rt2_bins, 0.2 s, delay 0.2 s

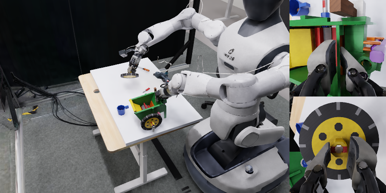R 427 -543 120, 62 28 -74, -55 -52 -66, 23. L 404 -185 149, 26 -60 -76, -93 5 -36, 4. Camera 880 695 971, -32 -71 -63, -91 41 0

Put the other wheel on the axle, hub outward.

0 129 145 126 141 120 136 255 128 127 128 128 128 128 255
